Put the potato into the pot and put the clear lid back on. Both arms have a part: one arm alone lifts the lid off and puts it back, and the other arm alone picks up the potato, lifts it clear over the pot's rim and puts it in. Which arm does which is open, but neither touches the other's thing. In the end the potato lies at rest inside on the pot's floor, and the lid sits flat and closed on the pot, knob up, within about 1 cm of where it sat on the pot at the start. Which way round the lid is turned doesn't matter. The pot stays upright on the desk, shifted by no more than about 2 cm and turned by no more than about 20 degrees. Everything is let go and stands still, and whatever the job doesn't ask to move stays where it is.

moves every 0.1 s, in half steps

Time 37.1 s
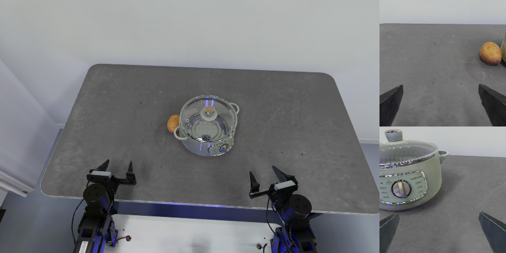C557 R567694330472520594596507527088 L436695340510526596599498490088

R483492517498498498500 L513504519496510504500
R468482534494494496500 L526508539490522506500
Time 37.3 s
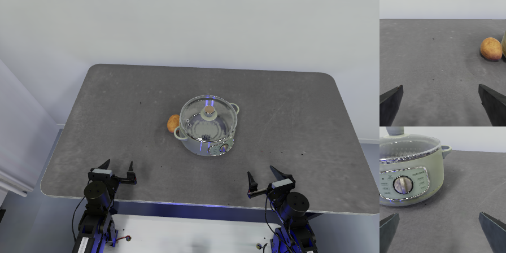C557 R566696331471523593596507528088 L436697340511529595599499489088

R449454558496494494500 L547502566490540510500
R433438577498492494500 L562490587493552512500
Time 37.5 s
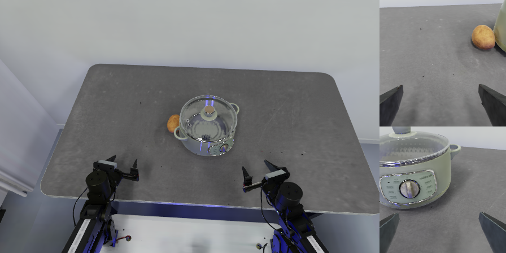C557 R559693337467530590594505532088 L441701348523540589597500474088

R420432592496490492500 L575490607491562516500
R416434596492488492500 L579498612487566519500
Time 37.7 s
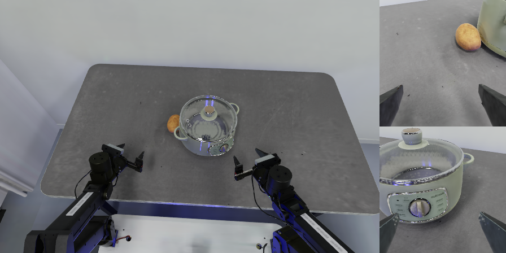C557 R553688343465533588593504535088 L446700356534544583592502461088

R410438596490488490500 L581512608483568519500
R410448594486486491500 L581522600477570519500
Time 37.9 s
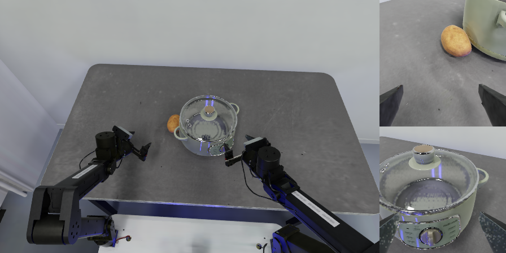C557 R541680356461537584591503540088 L455701371550553568578505438088

R422460584485488489500 L572528583475564519500
R429468571485488489500 L565530567477558517500
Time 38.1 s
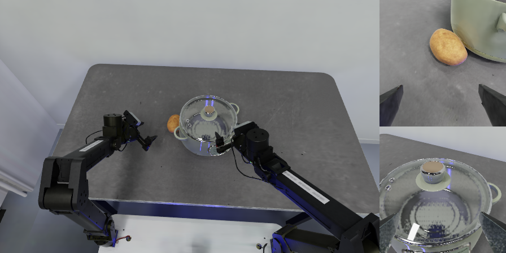C557 R534675364460542581590502543088 L461703381558561554565505424088

R446480551488490491500 L550528542480544511500
R462490534492492492500 L535524524482532507500
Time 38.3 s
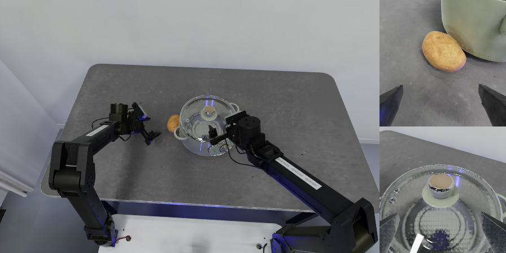C557 R529673369459546579589501546088 L465705386562565543555503417088

R481500517494496496500 L520516507488518505500
R492502506 L512510495494508500500
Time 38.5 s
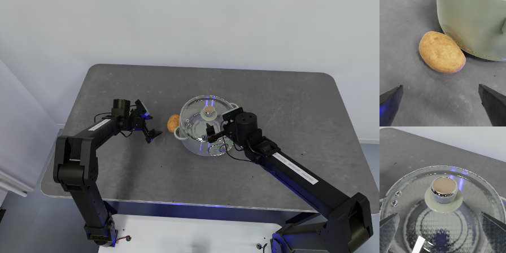C557 R528673370458547578588501547088 L466705387563567539552502414088

L508508492496504498500
L506506494
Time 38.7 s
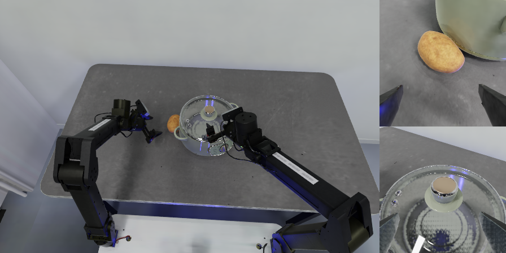C557 R528673370458548577588501547088 L466705387563568539551502414088

L506506494
L506506494
L506506496
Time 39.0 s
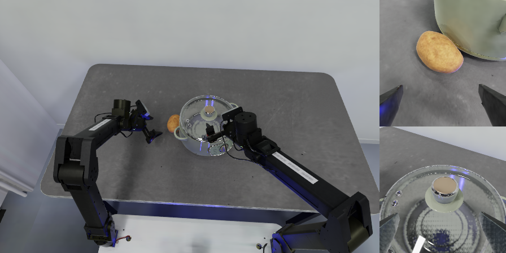C557 R527673370458548577588501547088 L467706386563567538551501414088

L504506498
L502504498
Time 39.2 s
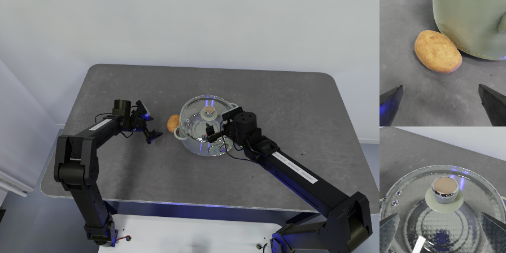C557 R527673370458548577588501547088 L467706386564568537550500414088

hold
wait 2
L514514507
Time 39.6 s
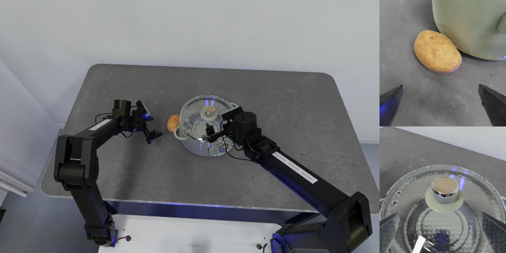C557 R527673370458548577588501547088 L467707386564567537550500413088

L531530517502500498500
L545544526504500496500
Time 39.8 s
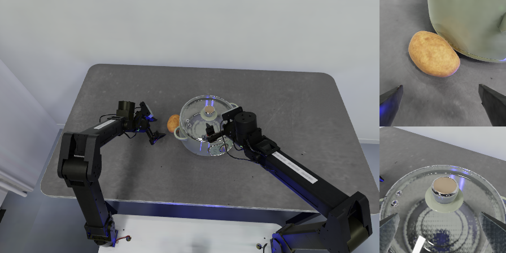C557 R527673370458548577588501547088 L471710387565567536549499413088

L550550536504498496500
L544544534
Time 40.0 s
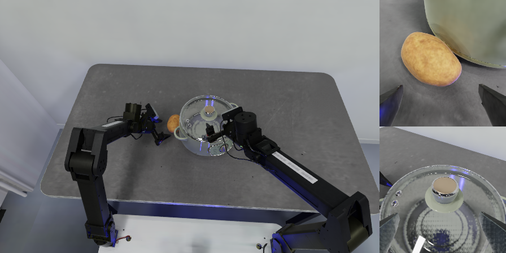C557 R527673370458548577588501547088 L476716389566566535548498412088

L536532532504496500500
L525522529506496500500
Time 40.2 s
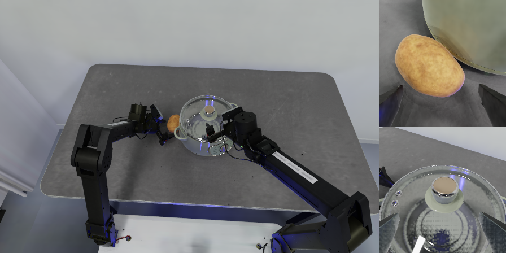C557 R527673370458548577588501547088 L480719391567565536548499412088

L521520525
L511510520
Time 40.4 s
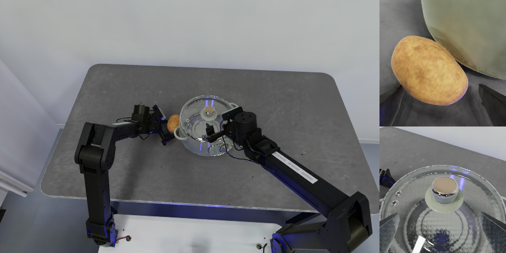C557 R527673370458548577588501547088 L482721393567565536548499412088

L503502514
L493498518
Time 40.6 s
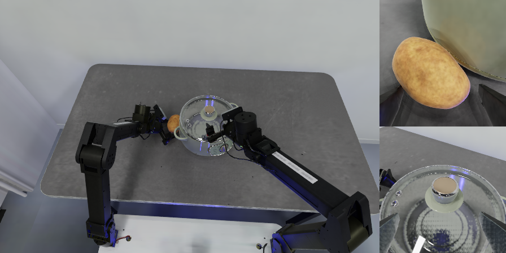C557 R527673370458548577588501547088 L482721393567565537548500412088

L489500527502500502500
L486500535500502502500
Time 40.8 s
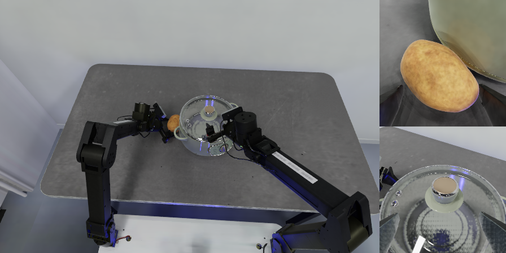C557 R527673370458548577588501547088 L481721396567565537548500412088

L486502535
L484502539500504500500
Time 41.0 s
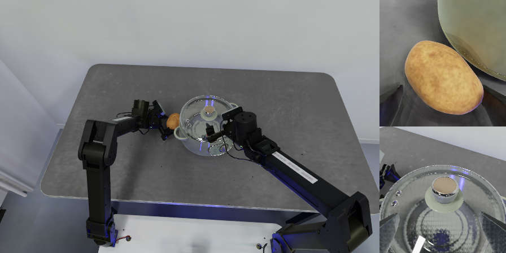C557 R527673370458548577588501547088 L480721400567565536547500412088

L484502543
L482502543500504502500
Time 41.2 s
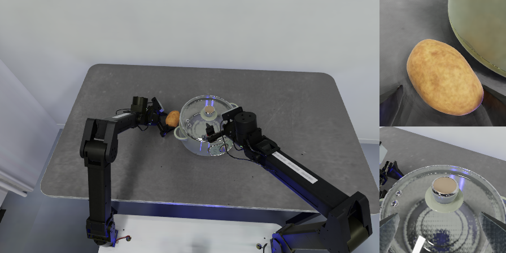C557 R527673370458548577588501547088 L479721404568565535546500411088

L482502543500504502500
L484504543498506500500
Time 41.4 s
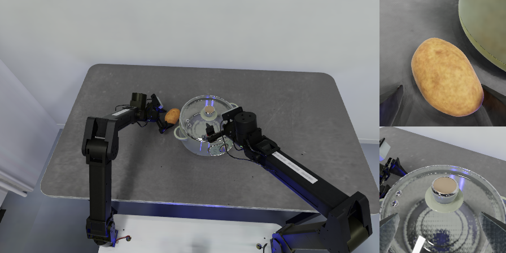C557 R527673370458548577588501547088 L478721408568565534544500410088

L484504543
L484504541498504500500
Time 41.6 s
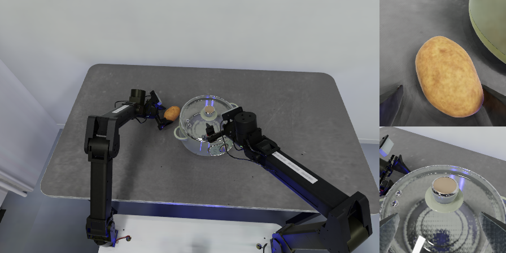C557 R527673370458548577588501547088 L477721413569565533543500410088

L484504541500504502500
L484504539500504502500
